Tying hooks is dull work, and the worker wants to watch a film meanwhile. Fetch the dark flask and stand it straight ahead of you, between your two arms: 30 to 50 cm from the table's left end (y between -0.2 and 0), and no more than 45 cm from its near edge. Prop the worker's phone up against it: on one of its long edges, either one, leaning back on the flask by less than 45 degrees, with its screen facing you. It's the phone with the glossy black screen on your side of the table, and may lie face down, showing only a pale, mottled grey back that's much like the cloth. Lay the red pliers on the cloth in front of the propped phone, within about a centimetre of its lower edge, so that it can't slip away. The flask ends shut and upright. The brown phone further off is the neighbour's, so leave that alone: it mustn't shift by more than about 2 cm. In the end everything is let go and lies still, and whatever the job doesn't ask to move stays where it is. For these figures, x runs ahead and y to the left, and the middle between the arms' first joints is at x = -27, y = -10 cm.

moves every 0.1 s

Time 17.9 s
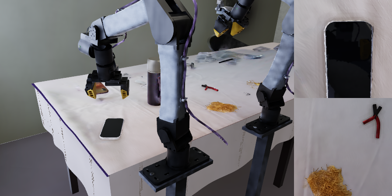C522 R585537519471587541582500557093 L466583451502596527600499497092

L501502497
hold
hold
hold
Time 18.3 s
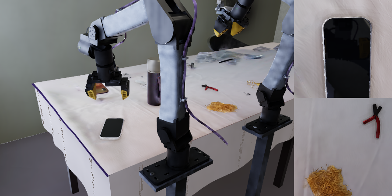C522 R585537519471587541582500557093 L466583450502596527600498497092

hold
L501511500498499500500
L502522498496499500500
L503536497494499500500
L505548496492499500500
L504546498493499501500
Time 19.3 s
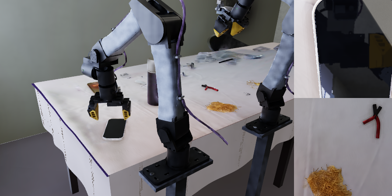C522 R585537519471587541582500557093 L467602447504599515600496497092

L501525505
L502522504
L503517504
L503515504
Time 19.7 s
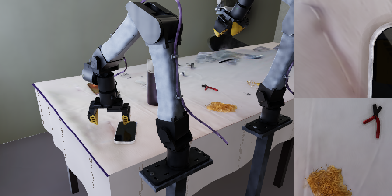C522 R585537519471587541582500557093 L466607447503599515600498497092

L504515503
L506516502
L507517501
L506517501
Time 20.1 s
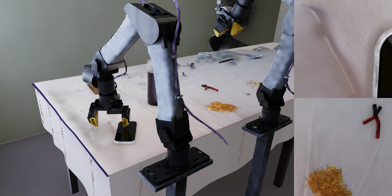C522 R585537519471587541582500557093 L466609448502599516600498497092

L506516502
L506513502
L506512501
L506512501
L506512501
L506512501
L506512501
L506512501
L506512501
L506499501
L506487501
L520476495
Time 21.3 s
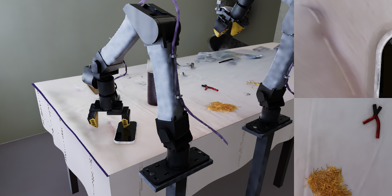C522 R585537519471587541582500557093 L466610448502599516600498497092

L532465489
L541472484
L542486479
L537502479498498498500
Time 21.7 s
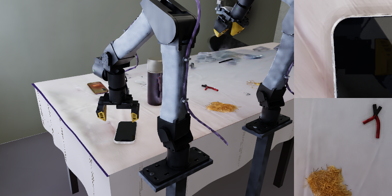C522 R585537519471587541582500557093 L476603445501598518600500495092

L524512485497498497500
L512512493
L505511498
L503510501502498502500
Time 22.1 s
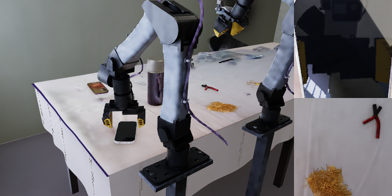C522 R585537519471587541582500557093 L480607441504599514600497496092

L502510502502498502500
L501510502
L501509502
L502511501
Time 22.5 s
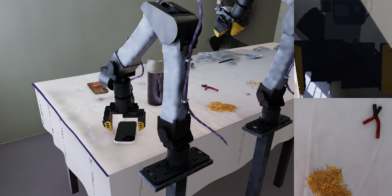C522 R585537519471587541582500557093 L480610441503599515600498497092

L502511501
L502511501
L502507501
L502504501
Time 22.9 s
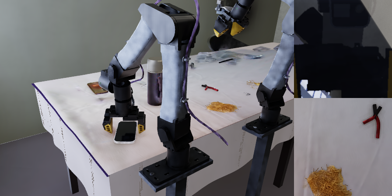C522 R585537519471587541582500557093 L480612441502599515600498497092

L502503501
L503503500
L503503500
L503502499
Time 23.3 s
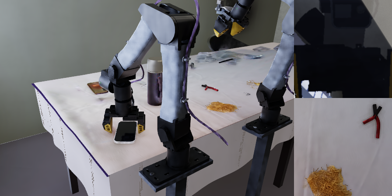C522 R585537519471587541582500557093 L480612442501599516600499497092

L503502499
L503502499
L504502499500500499462
L504502499500500499462
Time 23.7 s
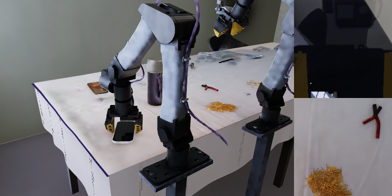C522 R585537519471587541582500557093 L480612442501599516600500498075

L504502498500500499480
L505502499500500499480
L505502498500500498480
R495505496498495502460 L505489498
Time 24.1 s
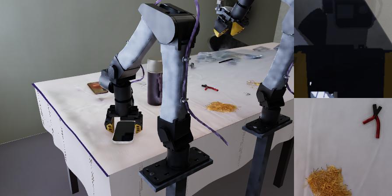C522 R585537519471587541582500557093 L479612442501599516600500498076

R490509492497491504460 L505476498
R480518483494482509472 L513463505504505504490
R473522477493475513491 L521451511508510509490
R465523471493468518495 L529450522514517517490
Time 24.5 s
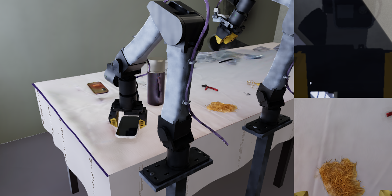C522 R580546514462589525572512568045 L484605444498598519599504490076

R459521468493463521500 L535460524517520521490
R455521465493460524500 L539473521516520523490
R453522464493458526500 L535477523518520524490
R452524463491458527500 L529472532522519526490
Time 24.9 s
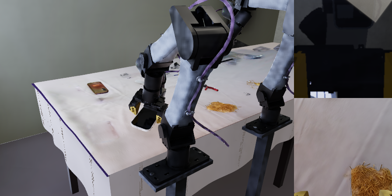C522 R570556504442582498541532585045 L501600447488594532590524463076

R451526462490457527500 L525466538526518527490
R452526463489458527500 L526463541528518527490
R455525462489459527500 L526461542529518527490
R461520466490464525500 L527459543530518527490
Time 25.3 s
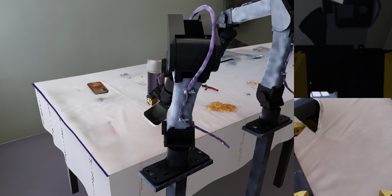C522 R556568494436567462497548588045 L514598454480583552568550446076

R467516469491469524500 L528456544532518526490
R476508475492477520500 L527454543532518525490
R483503479493483516500 L526451543532517523490
R491496484494490511500 L520453538529512518490
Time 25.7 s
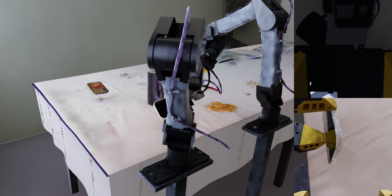C522 R549574488438555444469548582045 L525594461479568571541572443076

R495492488494495507500 L515457534525509514490
R498490490493498505500 L506462526521503509490
R499491491492499503500 L501466521517500505490
R499492491492499502500 L499469517515499502490
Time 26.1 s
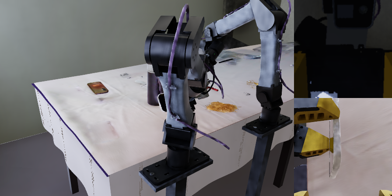C522 R548574488438554443464546582045 L528591465479559578530580447076

R500492491492500501500 L499472514513498501490
R500493492493500500500 L500474513512498500490
R500494494494500500500 L499474513512498500490
R500496496496500500500 L501476512511499499490
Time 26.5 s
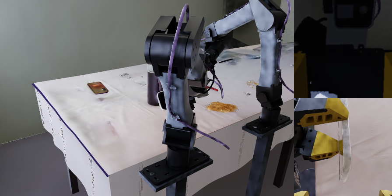C522 R548572486437549440464550578045 L528589467478556580528582451076

R500498498 L502479510510499498490
L502483508508499498490
L502487506506500498490
L502490504504500498490
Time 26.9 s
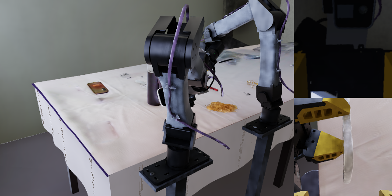C522 R548572485437548439464552578045 L528585469477551583529585456076

L502493502
L501496501
L501498501
hold
hold
L501498501
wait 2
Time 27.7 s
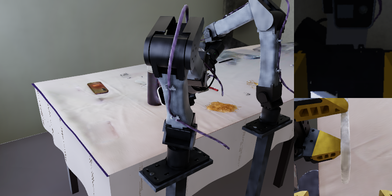C522 R548572485437548439464552578045 L528584469477550584530585457076

hold
hold
hold
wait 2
R494504495
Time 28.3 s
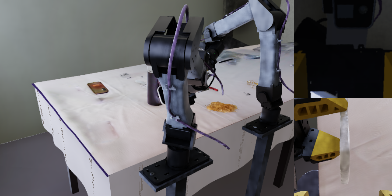C522 R548572485437548439464552578045 L528584469478549584530586458076

R488508490
R482513485
R482514484
R483510487501502501500
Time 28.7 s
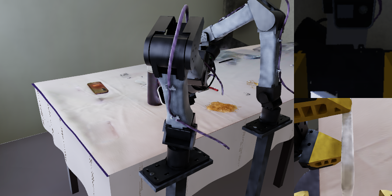C522 R544576480440549436463553576045 L528584469478549584530586458076

R485506493502503503500 L500502499
R487504495502503503500
R489504496501503503500
R490502496501503503500
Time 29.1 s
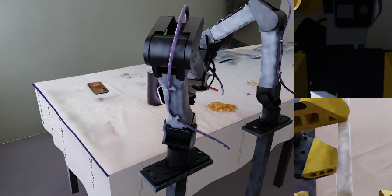C522 R540578477440550437464553577045 L528584469478549584530586458076

R491502496501502503500
R494500497501502504500
R494500496501502504500
R495501496501502503500
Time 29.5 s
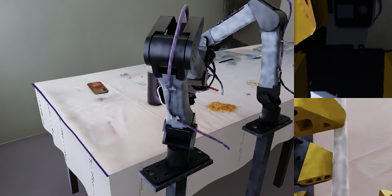C522 R538580476440550438464553577045 L528584469478550584530585457076

R494500495501501503500
R495499497501501504500
R498499499501501504500
R499498500501501503500
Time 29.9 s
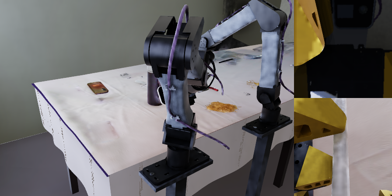C522 R537580475440550438464553577045 L528584469478550584530585458076

R500497500501501503500
R500497500501501503460
R500497500501501503460
R500497500501501503477
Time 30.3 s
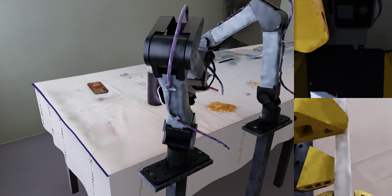C522 R537580475439550438464552577009 L528584469478550584530585457076

R500498501501501502491
R499498501500501502491
R499498501501500502491
R499498500
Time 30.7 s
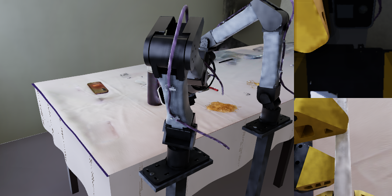C522 R537580475438550439465552578009 L528584469478550584530585457076

R499498500
R499498500
R499498501
R499498500
R499498500
R499498500
R499498501
R499498501
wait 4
L500501500500500500518
L500501500500500500518
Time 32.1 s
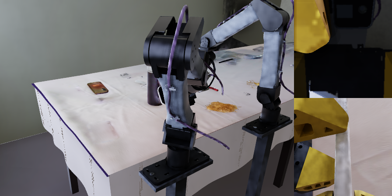C522 R537580475438550439465551578009 L528584469478550584530585457078

L500501500500500500514
L499504498497500502500
R501500499498501498491 L499506497497501502500
R501500499497501498491 L499506497496501502500
L502500486496501502500
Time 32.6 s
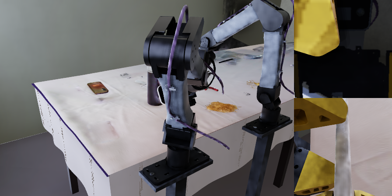C522 R536580475438550440463549579009 L528582470478548585532586460092

L505493475497501502500
L501486467497496497500
L493481463497490493500
L480488470494484489500
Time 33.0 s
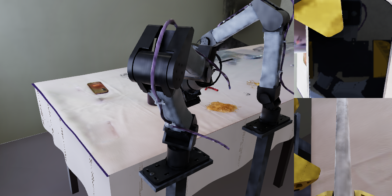C522 R536580475437549439463550578009 L530577462479548585536585461092

L474493476492481486500
R498506510501499501491 L471499479491479484500
R497511520502497503491 L470500480492478483500
R495518532503496505491 L475499482493482483500
